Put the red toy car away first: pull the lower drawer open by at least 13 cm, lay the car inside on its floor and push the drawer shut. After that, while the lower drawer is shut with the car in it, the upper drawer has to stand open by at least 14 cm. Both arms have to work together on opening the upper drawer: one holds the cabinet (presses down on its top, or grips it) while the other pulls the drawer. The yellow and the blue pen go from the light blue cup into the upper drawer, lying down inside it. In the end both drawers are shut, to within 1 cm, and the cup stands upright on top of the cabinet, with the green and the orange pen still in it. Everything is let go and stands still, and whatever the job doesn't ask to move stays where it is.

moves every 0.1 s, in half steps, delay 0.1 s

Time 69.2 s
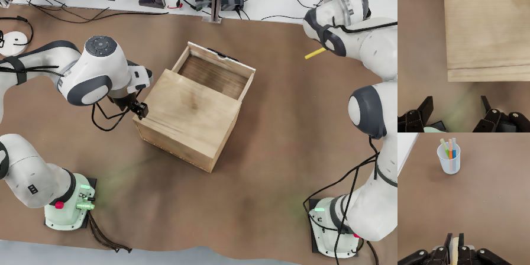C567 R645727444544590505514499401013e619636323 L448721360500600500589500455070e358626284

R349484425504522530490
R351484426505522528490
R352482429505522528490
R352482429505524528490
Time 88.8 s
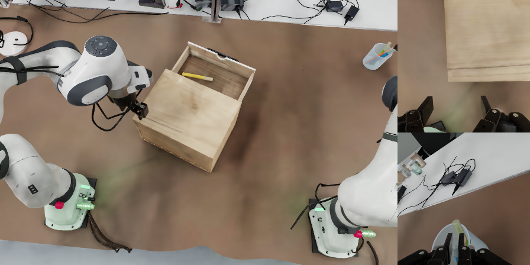C567 R736756466464555575586551503013e670673351 L448721360500600500589500455070e358626284

R501370483
R493372481497502507490
R488378479497502507490
R457404469491506511490
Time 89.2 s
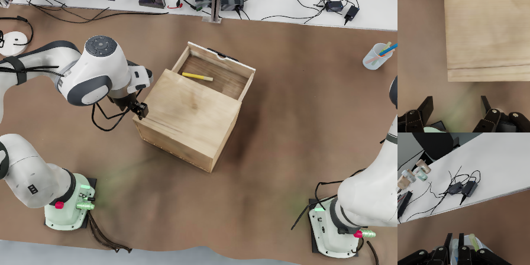C567 R737737464465555576586551504013e668664347 L448721360500600500589500455070e358626284

R426428460484512515490
R380460445476518520490
R349480436470526524490
R329492427465530524490
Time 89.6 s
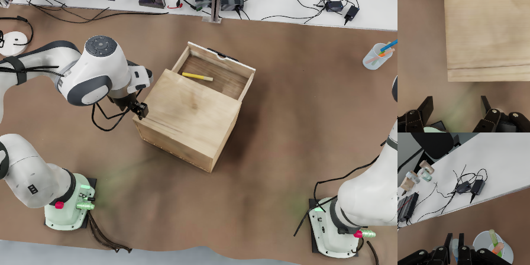C567 R727727460464558573583555497013e660653341 L448721360500600500589500455070e358626284

R321492421464532526490
R323490415466534526490
R329484412468534527490
R336480410468536527490
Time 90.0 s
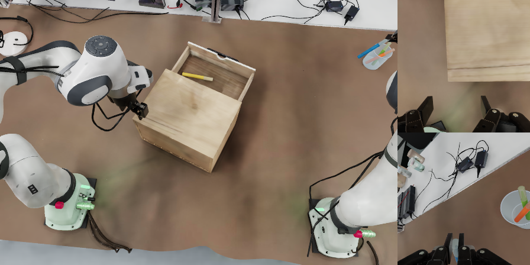C567 R704728453467568566577559478013e646640332 L448721360500600500589500455070e358626284

R340476412470536528490
R343472416470536528490
R345470421472536529490
R348468423472538529490
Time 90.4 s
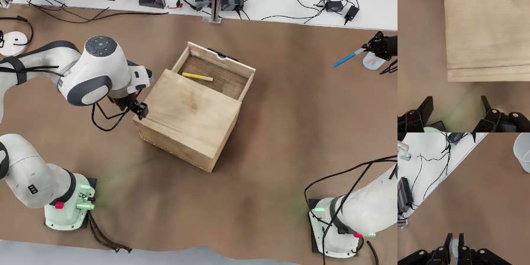C567 R673730440468577555566560454013e641628312 L448721360500600500589500455070e358626284

R350468428472538529490
R351466430472540529490
R354468434472540529490
R360470436472542529490
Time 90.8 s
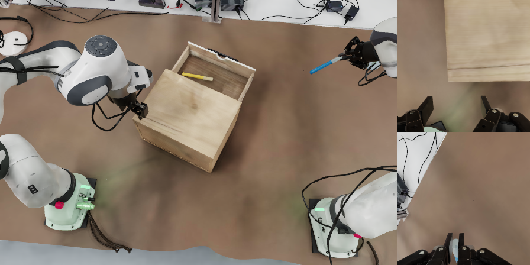C567 R646729428466583545552556436013e646623296 L448721360500600500589500455070e358626284

R363474440470542528490
R366478442469544525490
R369482445467544525490
R370484448465546524490
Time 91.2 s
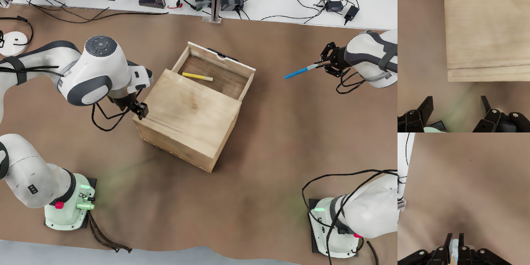C567 R620727417462585537537550422013e648622286 L448721360500600500589500455070e358626284

R369486449464546526490
R368488451462544525490
R366488452462544527490
R364492460462542527490
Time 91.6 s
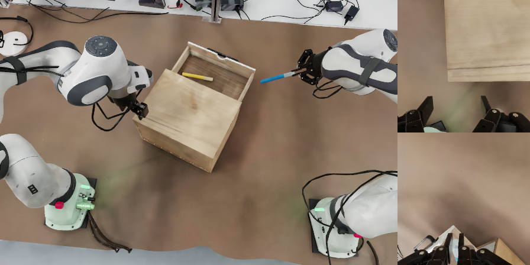C567 R595727406459587529521540410013e646622282 L448721360500600500589500455070e358626284

R359494467461542528490
R360500485462540527490
R361508501462538525490
R361518529463536523490
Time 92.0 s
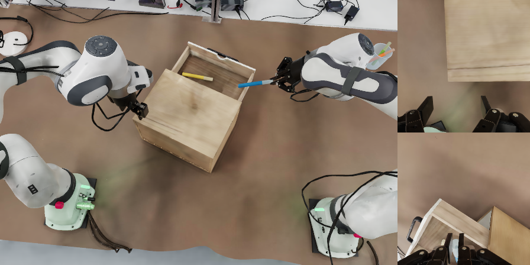C567 R574727396454586522505527404013e642622283 L448721360500600500589500455070e358626284

R360526553466534522490
R362536578467534520490
R361544593469532519490
R371556600471530515490
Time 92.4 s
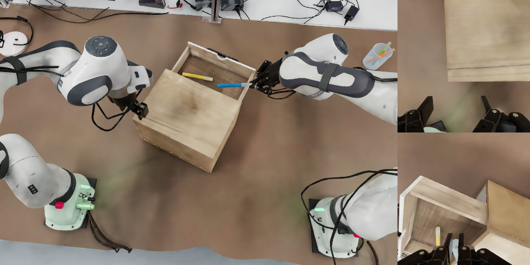C567 R554729396449584515494515401013e634622291 L448721360500600500589500455070e358626284

R378566600474528514490
R401572591479524512490
R423574583482522511490
R445578574487520509490
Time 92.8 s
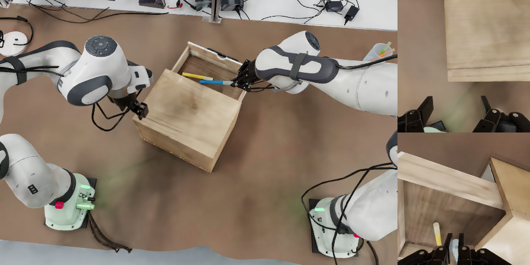C567 R538738402446584511488505401013e623626304 L448721360500600500589500455070e358626284

R458582569490518507490
R467584564495516506490
R472588562495514506490
R481566557495512506490
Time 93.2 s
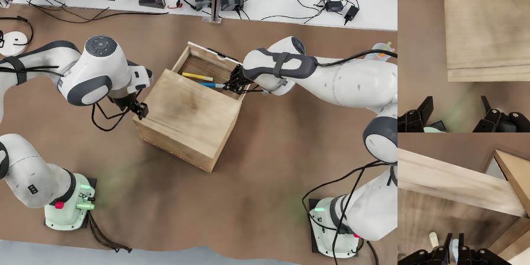C567 R533749405446583510485502401013e616631311 L448721360500600500589500455070e358626284

R488542556495512506490
R493520554497514507490
R496506553497514507490
R496504547497514507490
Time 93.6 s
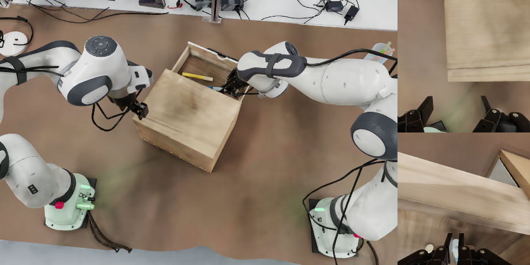C567 R531755406446584510485502401013e612634316 L448721360500600500589500455070e358626284

R497506545497512507490
R500508539498510505490
R498508530497508503490
R495506515
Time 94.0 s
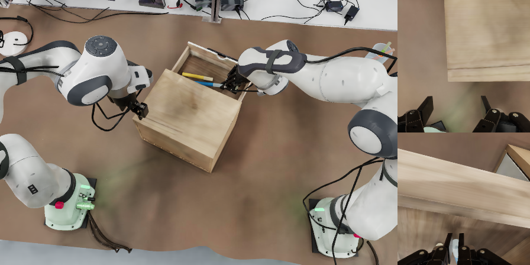C567 R531755411444582512481501402013e612635317 L448721360500600500589500455070e358626284

R494502504
R495498496
R499494493
R500494491
